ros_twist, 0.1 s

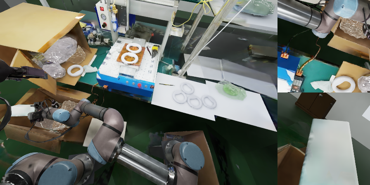R 402 677 30, 32 89 -31, 84 -12 53, 60. L 368 358 424, 49 -2 -87, 1 100 -2, 88. Camera 73 -1 760, 48 -13 -87, -13 -99 8

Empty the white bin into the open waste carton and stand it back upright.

right_twist: {linear: {x: 0.000, y: -0.015, z: 0.004}, angular: {x: 0.52, y: 0.97, z: -0.36}}
right_gripper: {position: 0.021}
left_twist: {linear: {x: 0.000, y: 0.000, z: 0.000}, angular: {x: 0.00, y: 0.00, z: 0.00}}
left_gripper: {position: 0.088}
